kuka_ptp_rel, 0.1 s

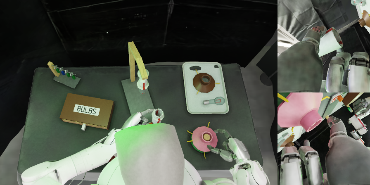R joints -50 -23 121 121 -109 7 15, 256 -321 105, 41 62 -67, -83 56 0, 67, tips -57 -56 200, -55 -136 200, -26 -78 97, -6 -80 91, 13 -86 81. L joints 31 -41 18 106 -72 -32 3, 348 -58 154, 5 -98 -18, 98 8 -16, 40, tips -48 73 196, -48 124 197, -25 79 97, -4 81 92, 15 86 82. Camera 48 38 1169, 40 -2 -92, -3 -100 0

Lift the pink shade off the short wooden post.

R: PTP_REL {A1 0.18, A2 -0.12, A3 -0.02, A4 -0.11, A5 0.03, A6 0.05, A7 0.00}
R: GRIP(70.1)
L: GRIP(27.1)
